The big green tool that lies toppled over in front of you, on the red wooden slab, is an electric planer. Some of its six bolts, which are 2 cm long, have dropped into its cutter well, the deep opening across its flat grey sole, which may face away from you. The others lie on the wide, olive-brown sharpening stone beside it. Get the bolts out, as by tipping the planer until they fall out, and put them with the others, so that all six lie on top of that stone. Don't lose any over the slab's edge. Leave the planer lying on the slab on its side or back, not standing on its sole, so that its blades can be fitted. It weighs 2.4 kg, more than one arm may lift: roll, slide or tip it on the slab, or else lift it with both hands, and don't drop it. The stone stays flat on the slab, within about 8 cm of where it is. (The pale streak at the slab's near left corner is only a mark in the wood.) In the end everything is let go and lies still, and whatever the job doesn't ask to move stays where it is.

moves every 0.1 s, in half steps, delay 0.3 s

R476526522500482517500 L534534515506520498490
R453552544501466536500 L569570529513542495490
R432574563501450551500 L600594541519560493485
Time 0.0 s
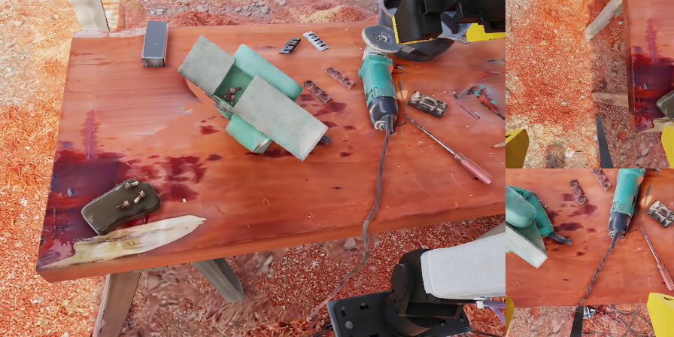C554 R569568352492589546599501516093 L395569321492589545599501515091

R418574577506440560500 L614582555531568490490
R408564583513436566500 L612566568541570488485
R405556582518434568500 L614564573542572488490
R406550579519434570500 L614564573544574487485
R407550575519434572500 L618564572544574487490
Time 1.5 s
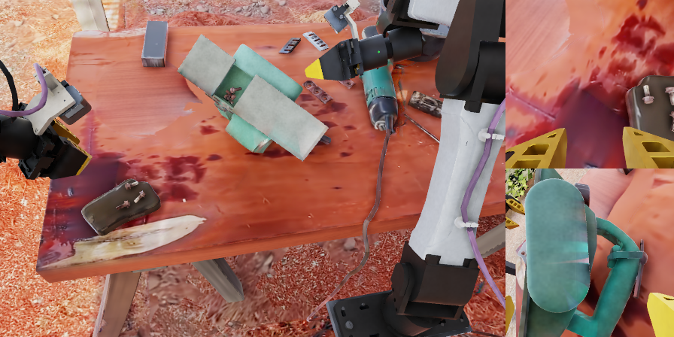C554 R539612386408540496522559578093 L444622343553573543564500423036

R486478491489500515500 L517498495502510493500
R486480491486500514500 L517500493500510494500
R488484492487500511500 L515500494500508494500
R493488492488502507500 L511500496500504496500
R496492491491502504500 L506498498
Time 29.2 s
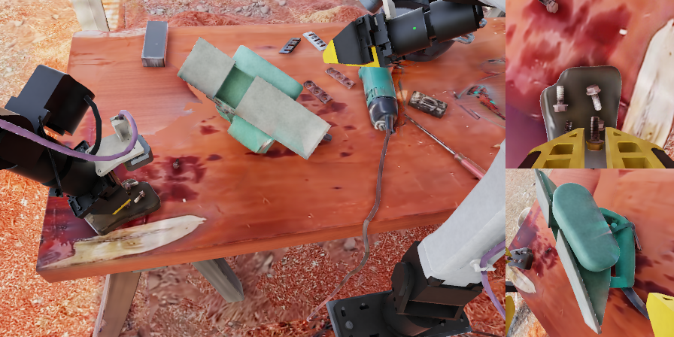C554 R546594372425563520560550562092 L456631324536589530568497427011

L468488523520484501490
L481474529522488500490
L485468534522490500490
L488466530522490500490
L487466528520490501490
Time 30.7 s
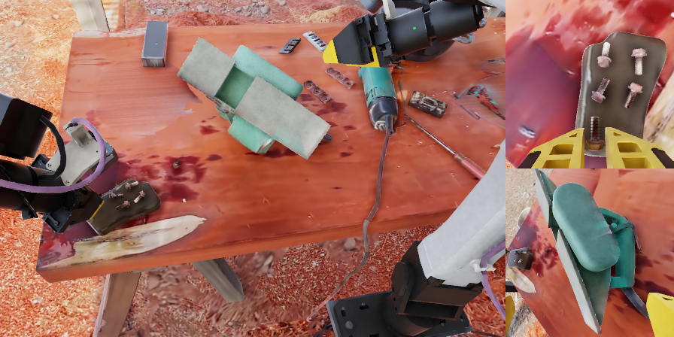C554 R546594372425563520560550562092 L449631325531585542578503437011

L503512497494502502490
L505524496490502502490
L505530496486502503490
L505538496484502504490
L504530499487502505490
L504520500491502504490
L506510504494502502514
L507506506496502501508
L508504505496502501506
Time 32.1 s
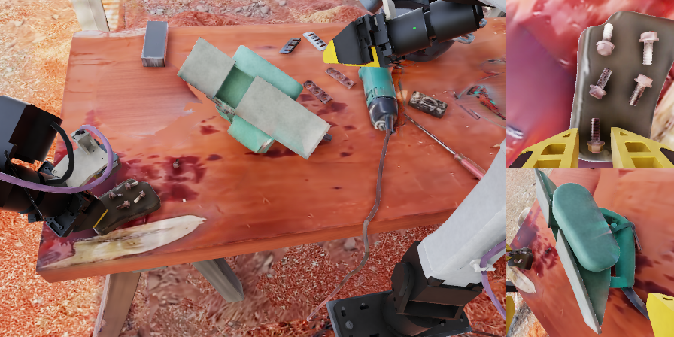C554 R546594372425563520560550562092 L449636324529589536578501437019

L488462479517498493500
L492444484517498493500
L501436491511498496500
L533462524499486498500
L560482550492474501500
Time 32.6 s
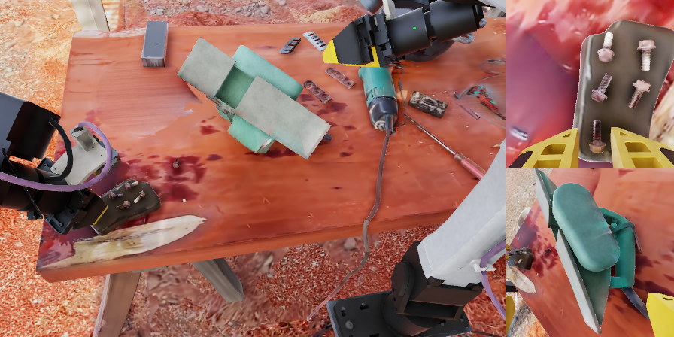C554 R546594372425563520560550562092 L449631324531585542578503437019

L586496572490464502508
L584506579490456502508
L578504585492448501514
L577500588494446500510
L563508574494452502505
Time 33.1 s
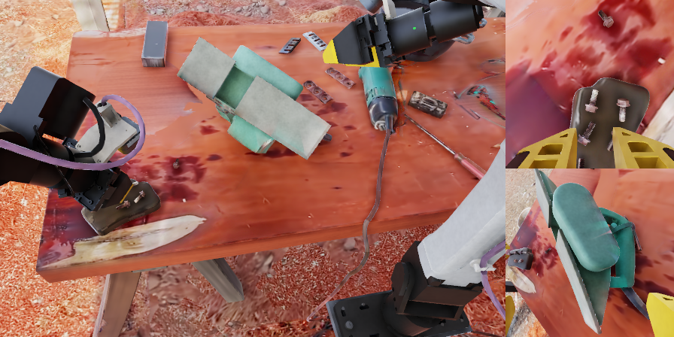C554 R546594372425563520560550562092 L462628334526587542584502445026

L550520558493458503500
L525540531491470505500
L511554517493480505500
L497550503496488506500
L496538501500494504500
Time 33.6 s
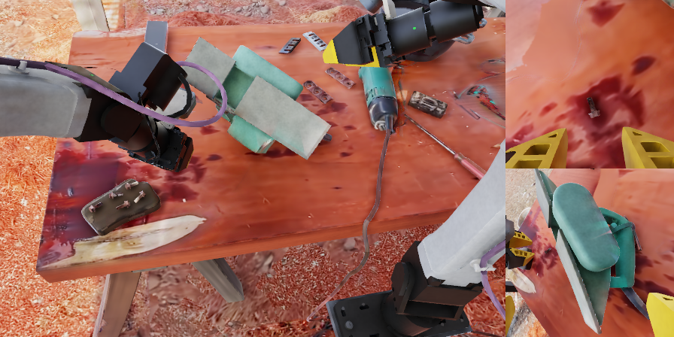C554 R546594372425563520560550562092 L478630350516588545595499467035

L500526504
L501526502
L497528499
L495530493
L495524491
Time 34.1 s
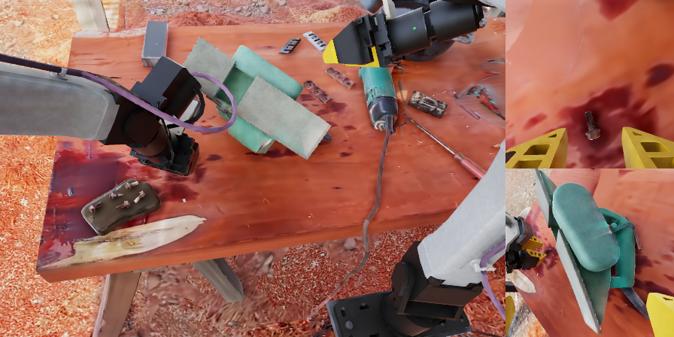C554 R546594372425563520560550562092 L479637351513589544596500472035

L495520491
L495518491
L492518490
L492518490
L493516492
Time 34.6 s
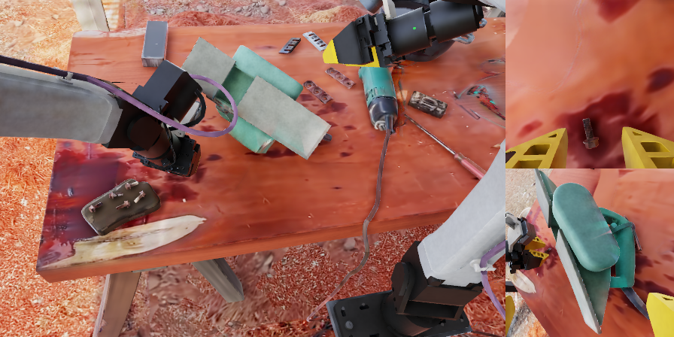C554 R546594372425563520560550562092 L479638351513589544596500472035

L496510495
L497504499
hold
hold
hold
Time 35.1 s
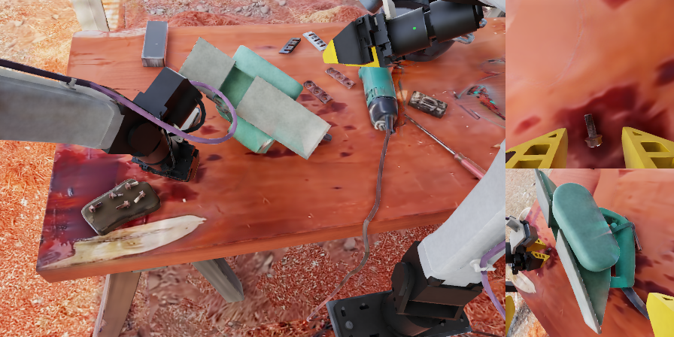C554 R546594372425563520560550562092 L478640350511589544596501472035

L500502500499500498485
L500506500499500498485
L500506500500500500471
L500504500500500500479
L500504500498500501490
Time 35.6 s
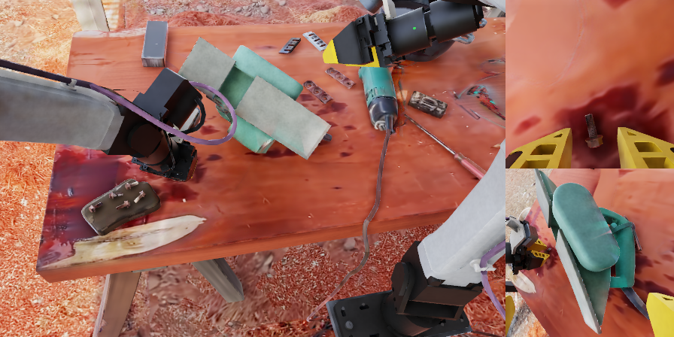C554 R546594372425563520560550562092 L478641350512589544596501472016

L500504500498500501490
L500504500498500501490
L496470495
L493436492
L483414479499496498490
L473394470501494497490
L451396446506480493490
L429420422508468493490
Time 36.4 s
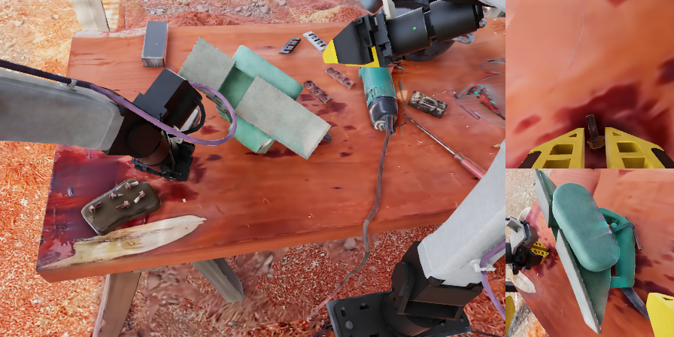C554 R546594372425563520560550562092 L477638348510590543596502473010

L407456394504458494490
L401474388502454495490
L410480402506456493490
L417484414508458493490
L437496439509470495490
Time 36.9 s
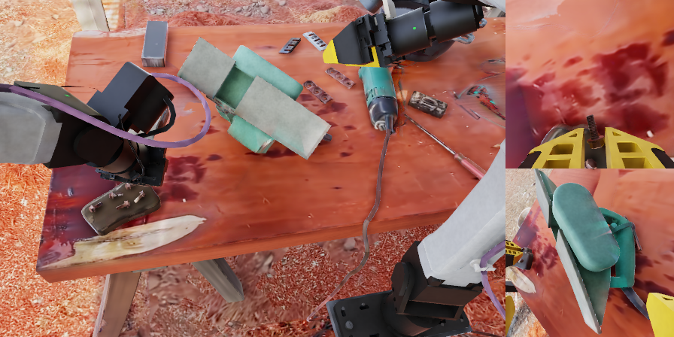C554 R546594372425563520560550562092 L465629334506588547599499489010

L450510455505482496490
L468510474504490499490
L482502488507494495490
L494484502510496494490
L499476509512496493490
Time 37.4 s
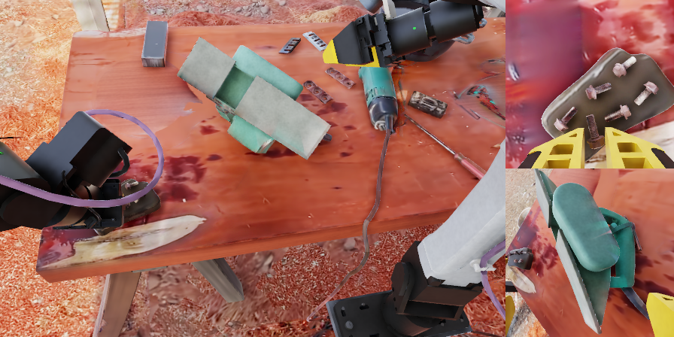C554 R546594372425563520560550562092 L452634318498589547600499505010

L502474510510498494490
L499474509509498495490
L498476507509498496490
L498476507509498496490
L498480507507498497490
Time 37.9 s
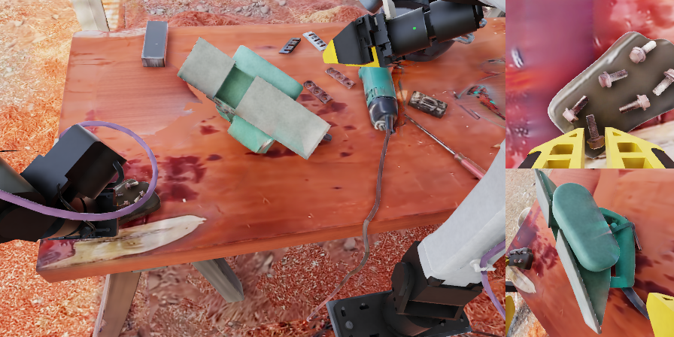C554 R546594372425563520560550562092 L452634318499588547600498506010

L499490503
hold
hold
hold
L498510501495500504490
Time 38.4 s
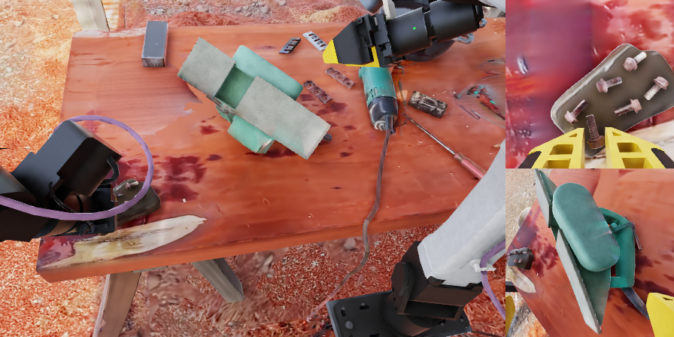C554 R546594372425563520560550562092 L452631319500586551600496507010

L499522503491500505490
L499530503490500508490
L501534502487500510490
L503526503490502508490
L507516506493500505490
L507506508496500501514
L508504510498500501508
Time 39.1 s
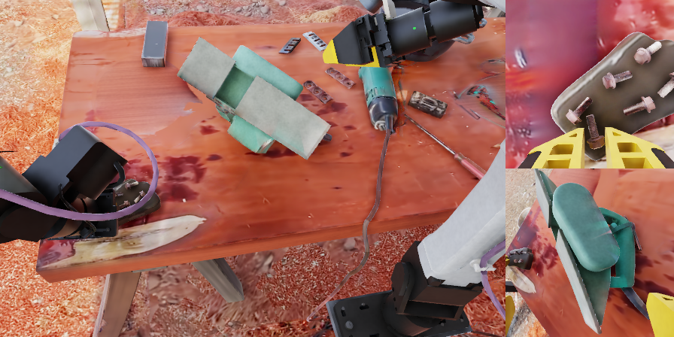C554 R546594372425563520560550562092 L451636318496589546600501507010

L507504508498500501506
L509504507
L507504508
L507504506
L503504503
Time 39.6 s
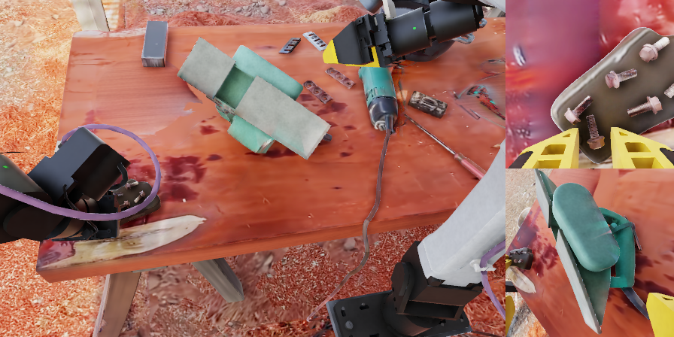C554 R546594372425563520560550562092 L451636318495589546600501507019

L505482490504504494500
L505462479512508487500
L502432478508508488500
L500412478501506491500
L499416481478506500500
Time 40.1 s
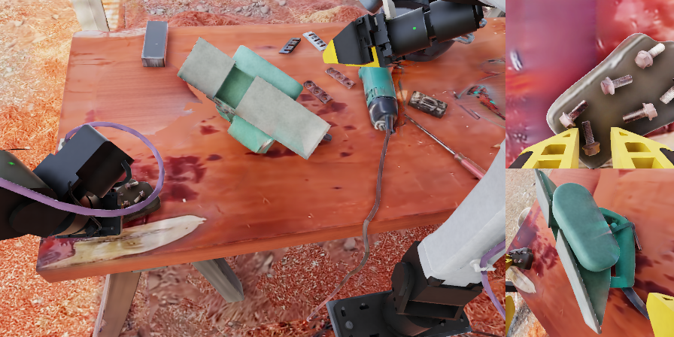C554 R546594372425563520560550562092 L452633319498587549600498507019

L500420478461506504500
L495436472452508508520
L485460461445508513520
L480486450448510514532
L480492448454508509522
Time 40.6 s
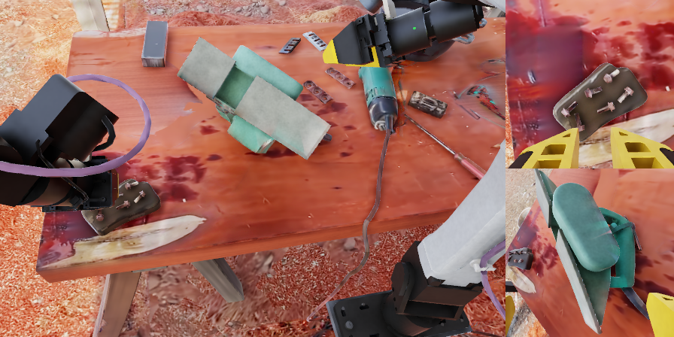C554 R546594372425563520560550562092 L455614322502588547600494507027

L484500453468508506511
L487502462475506503500
L492504469482506503500
L494502474486506501500
L496502480489506498500
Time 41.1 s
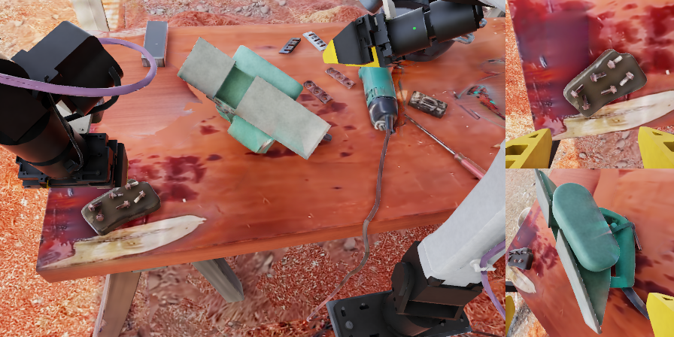C554 R546594372425563520560550562092 L453611320497595531600501507059

L497500482489506498500
L499500486491504499500
L500498489
L500498494
hold
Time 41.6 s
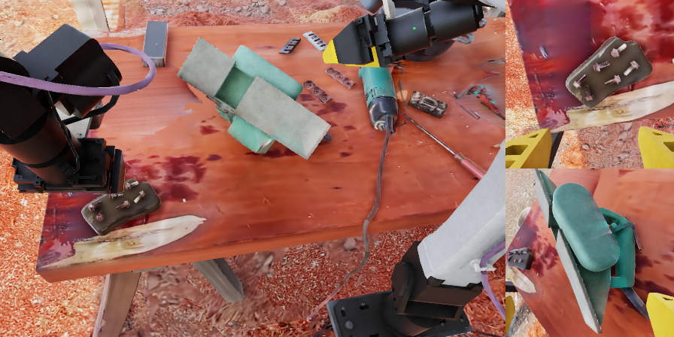C554 R546594372425563520560550562092 L453611318497597526600501505059

hold
hold
hold
hold
hold
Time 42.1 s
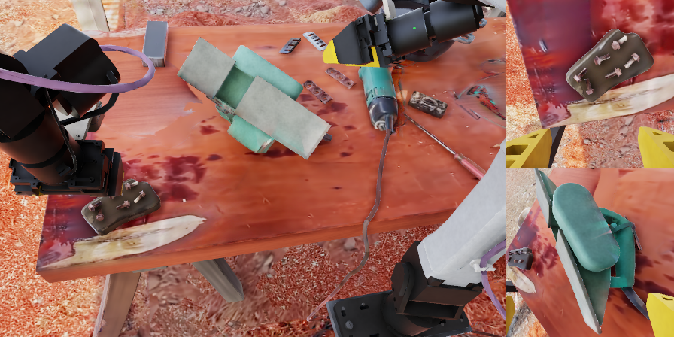C554 R546594372425563520560550562092 L452611317498597524600501504059

hold
hold
hold
hold
hold
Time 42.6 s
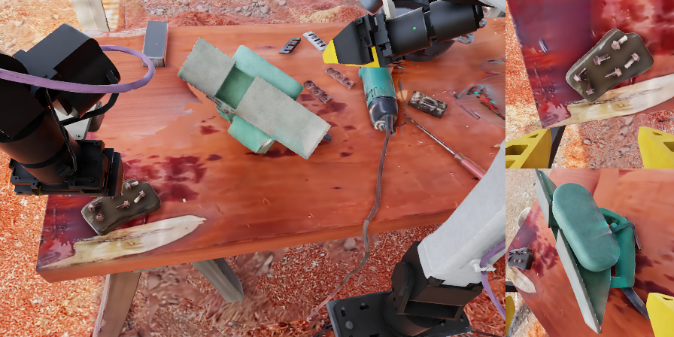C554 R546594372425563520560550562092 L452611317498597524600501504059

hold
hold
hold
hold
hold
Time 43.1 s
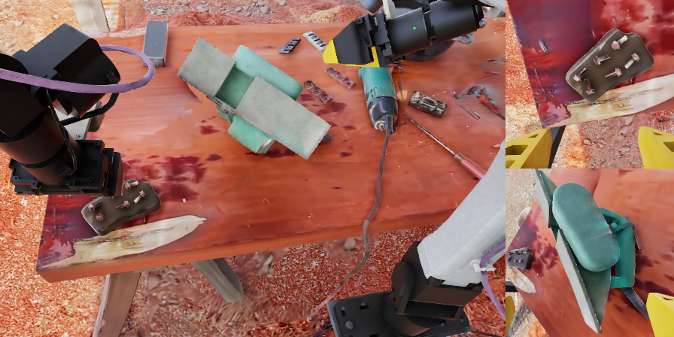C554 R546594372425563520560551562092 L452611317498597524600501504059

done
